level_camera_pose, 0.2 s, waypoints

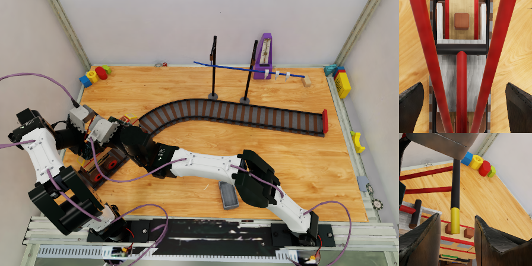R -296 703 456, -76 2 65, 58 -44 69, 30. L -370 790 443, 50 65 57, 77 -3 -64, 76. Camera 953, -2 86 51, 100 2 0
R426676364424502565558456569030 L407697361550565557577497436076

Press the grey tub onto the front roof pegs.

R426675364423502564557456569030 L408697361549564558577499436076
